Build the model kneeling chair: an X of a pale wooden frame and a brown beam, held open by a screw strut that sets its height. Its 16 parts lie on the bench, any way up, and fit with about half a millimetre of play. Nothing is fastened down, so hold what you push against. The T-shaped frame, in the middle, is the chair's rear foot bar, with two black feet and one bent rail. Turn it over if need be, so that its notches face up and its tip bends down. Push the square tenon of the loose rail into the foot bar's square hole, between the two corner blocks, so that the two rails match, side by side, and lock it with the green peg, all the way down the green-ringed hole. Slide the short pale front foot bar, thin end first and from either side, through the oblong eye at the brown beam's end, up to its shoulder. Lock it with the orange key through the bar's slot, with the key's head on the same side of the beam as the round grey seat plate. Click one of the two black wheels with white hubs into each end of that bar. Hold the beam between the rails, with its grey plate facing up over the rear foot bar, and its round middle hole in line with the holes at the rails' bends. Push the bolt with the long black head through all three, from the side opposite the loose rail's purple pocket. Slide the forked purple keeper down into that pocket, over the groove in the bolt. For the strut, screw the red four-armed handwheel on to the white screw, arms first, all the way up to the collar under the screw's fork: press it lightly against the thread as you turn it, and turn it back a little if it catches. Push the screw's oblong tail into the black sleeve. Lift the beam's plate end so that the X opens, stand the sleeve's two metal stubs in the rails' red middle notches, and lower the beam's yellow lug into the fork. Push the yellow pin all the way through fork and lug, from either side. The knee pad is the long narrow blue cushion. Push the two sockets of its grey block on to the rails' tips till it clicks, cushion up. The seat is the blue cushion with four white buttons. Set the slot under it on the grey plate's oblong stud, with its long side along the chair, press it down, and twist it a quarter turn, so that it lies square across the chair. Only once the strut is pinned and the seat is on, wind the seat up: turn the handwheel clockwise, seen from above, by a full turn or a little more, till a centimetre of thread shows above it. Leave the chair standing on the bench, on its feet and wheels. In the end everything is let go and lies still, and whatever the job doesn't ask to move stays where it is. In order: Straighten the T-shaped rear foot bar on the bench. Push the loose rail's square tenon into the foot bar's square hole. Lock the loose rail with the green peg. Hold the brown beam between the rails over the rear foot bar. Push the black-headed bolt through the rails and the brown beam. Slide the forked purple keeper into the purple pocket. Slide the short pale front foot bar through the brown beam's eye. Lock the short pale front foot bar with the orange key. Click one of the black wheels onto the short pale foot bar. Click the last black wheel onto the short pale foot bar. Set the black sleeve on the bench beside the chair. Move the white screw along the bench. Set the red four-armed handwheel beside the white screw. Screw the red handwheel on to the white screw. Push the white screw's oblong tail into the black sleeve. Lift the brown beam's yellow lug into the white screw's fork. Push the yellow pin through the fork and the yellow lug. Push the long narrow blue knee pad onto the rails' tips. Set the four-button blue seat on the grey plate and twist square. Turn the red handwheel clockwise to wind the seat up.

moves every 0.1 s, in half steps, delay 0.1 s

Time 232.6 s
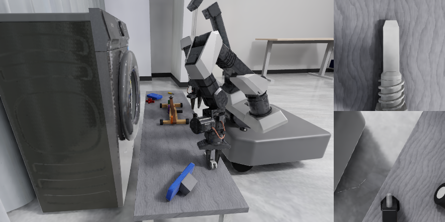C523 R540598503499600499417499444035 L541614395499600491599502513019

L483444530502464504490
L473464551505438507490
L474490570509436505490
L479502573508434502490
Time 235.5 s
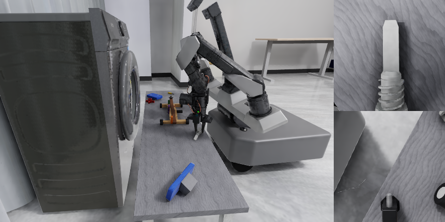C523 R540598503499600499417499444035 L540614462504599509410499544029

hold
hold
hold
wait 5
R466498520499528511512 L500480500
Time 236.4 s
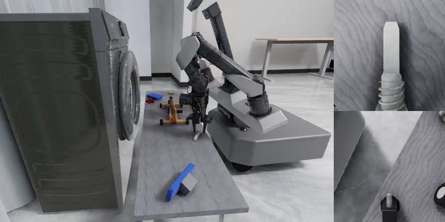C523 R540598503499600499417499444035 L540615462504599509410499543037

R432496539495556520512 L501460498
R417492554493564524506 L497446498
R417486557492566526500 L496444500
R424482561491566525500 L496466500
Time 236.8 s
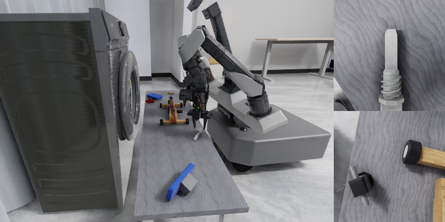C523 R526598512483598500403483485046 L540606461505599509410500543037

R428480563489564524500 L495486502
R431476569488564525500
R438476573487564527500
R443478576484562528500
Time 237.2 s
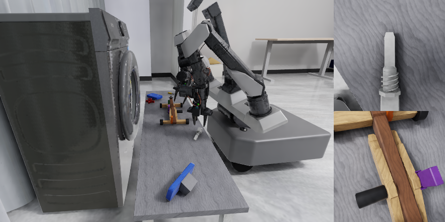C523 R515595523468595504409468527046 L539605461504599510410499543037

R443480576483560530500
R442484573483560530500
R443490569483562530500
R440500565483562530500
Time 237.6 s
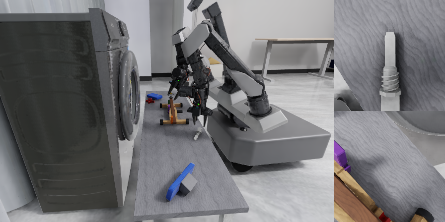C523 R502591539450586512444457571046 L539605461504599510410499543037

R439508562483560530500
R438514557482560531500
R435518553484560532500
R440522561484558532500
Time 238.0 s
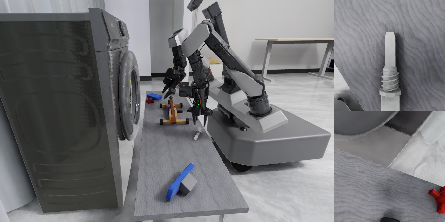C523 R489592551439575526491461591046 L539604461504599510410499543037

R445522565485556535500
R450518573486554538500
R455520576486554538500
R461516581485554540500
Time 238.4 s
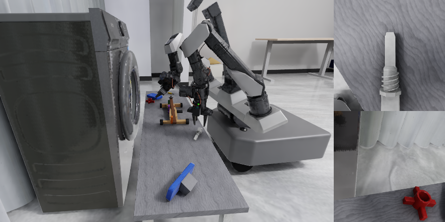C523 R478595564434562543538478590046 L539604461504599510410499543037

R464514583485552542500
R475524573487542534500
R482538561491534527500
R492528535497518514500
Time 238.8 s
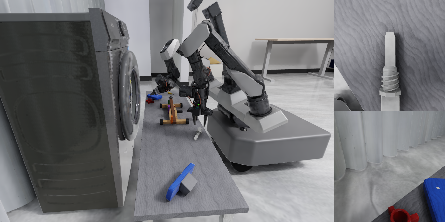C523 R472598577435549558567501574046 L539604461504599510410499543037

R499516513
hold
hold
hold
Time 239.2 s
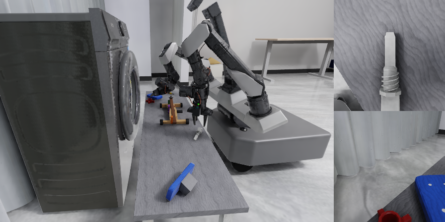C523 R472601579436549560569501573046 L539604461504599510410499543037

R486516508
R478532515499500497500
R478538522
R488524514
R489518512
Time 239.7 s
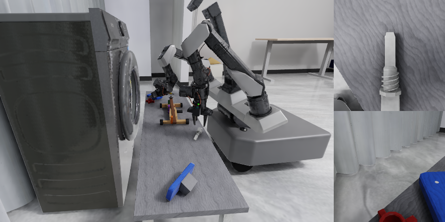C523 R468606582437549560569501572046 L539604461504599510410499543037

R487516511
R487516515
R489514512501502498500
R493510508
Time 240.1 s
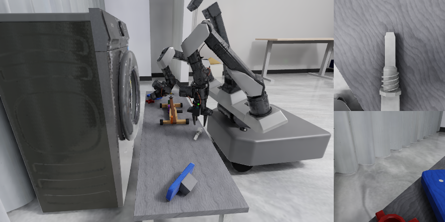C523 R466608584437549560569501572046 L539604461504599510410499543037

R493508505
R492508509
R490508510
R490510510
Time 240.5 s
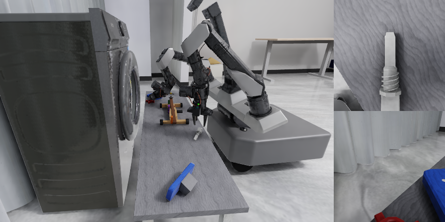C523 R465610585437550560569500572046 L539604461504599510410499543037

R493506505
R498504503
hold
hold
